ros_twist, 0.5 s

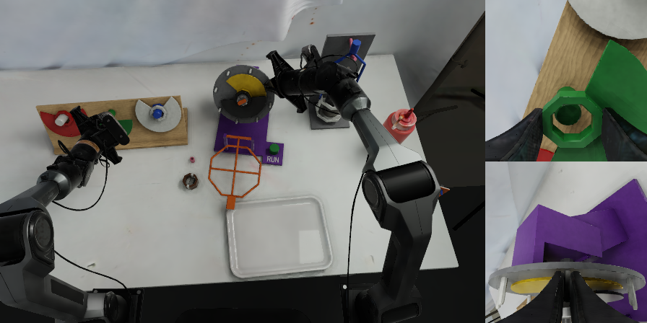R 525 -85 184, 49 51 -70, -49 -50 -71, 5. L 453 345 128, 85 1 -53, -48 -42 -77, 42. Camera -5 -8 871, 42 0 -91, -2 -100 -1

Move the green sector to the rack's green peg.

right_twist: {linear: {x: 0.000, y: 0.000, z: 0.000}, angular: {x: 0.00, y: 0.00, z: 0.00}}
right_gripper: {position: 0.000}
left_twist: {linear: {x: 0.035, y: 0.004, z: -0.023}, angular: {x: 0.00, y: 0.00, z: 0.00}}
left_gripper: {position: 0.030}
